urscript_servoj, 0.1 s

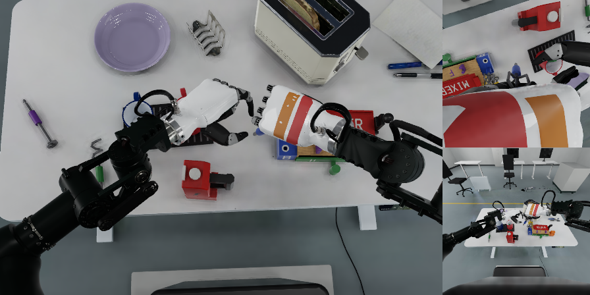R joints 84 -45 11 105 -112 20 3, 415 -66 301, 13 21 -97, 28 93 24, 4, tips -49 116 192, -56 145 211, -55 106 159, -75 108 152, -96 111 146. L joints -54 23 -31 -87 87 -10 12, 433 -25 260, -25 -85 -46, 93 -34 11, 31, tips 34 110 189, 39 174 197, 42 129 142, 58 138 132, 77 146 123. Camera 166 35 1075, 26 -1 -97, -3 -100 0
servoj([1.4591, -0.7901, 0.1887, 1.8357, -1.9627, 0.3461, 0.0446]) # right
rq_move(245) # right
set_thumb([-0.049, 0.116, 0.192]) # right
set_index([-0.056, 0.145, 0.211]) # right
set_middle([-0.055, 0.106, 0.159]) # right
set_ring([-0.075, 0.108, 0.152]) # right
set_little([-0.096, 0.111, 0.146]) # right
servoj([-0.9509, 0.3930, -0.5365, -1.5141, 1.5144, -0.1718, 0.2110]) # left
rq_move(178) # left
set_thumb([0.034, 0.110, 0.189]) # left
set_index([0.039, 0.174, 0.197]) # left
set_middle([0.042, 0.129, 0.142]) # left
set_ring([0.058, 0.138, 0.132]) # left
set_little([0.077, 0.146, 0.123]) # left

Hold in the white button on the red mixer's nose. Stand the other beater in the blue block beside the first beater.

rq_move(255) # right
servoj([-0.9509, 0.3955, -0.5405, -1.5161, 1.5126, -0.1720, 0.2083]) # left
rq_move(162) # left
set_thumb([0.034, 0.110, 0.188]) # left
set_index([0.039, 0.173, 0.197]) # left
